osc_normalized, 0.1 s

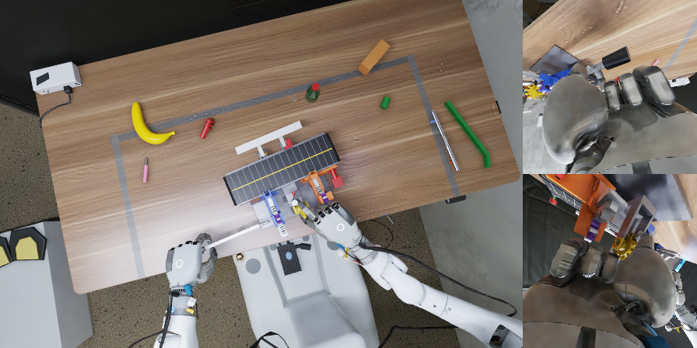R 381 -20 126, 64 31 -70, -71 -9 -70, 51, tips -67 -136 231, -66 -199 231, -28 -145 132, -7 -147 129, 13 -153 122. L 354 250 136, 9 -26 -96, 97 22 3, 5, tips -61 159 213, -63 175 216, -33 152 123, -12 154 120, 8 159 113. Camera 404 98 1133, 10 -3 -99, -28 -96 0

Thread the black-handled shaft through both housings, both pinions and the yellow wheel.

[0.000, 0.000, 0.000, 0.000, 0.000, 0.000, 0.18, 0.000, 0.000, 0.000, 0.000, 0.000, 0.000, 0.000, 0.000, 0.000, 0.000, 0.000, 0.000, 0.000, 0.000, 0.000, -0.003, -0.018, -0.003, 0.001, -0.025, -0.002, 1.00, 0.000, 0.000, 0.000, 0.000, 0.000, 0.000, 0.000, 0.000, 0.000, 0.000, 0.000, 0.000, 0.000, 0.000, 0.000]
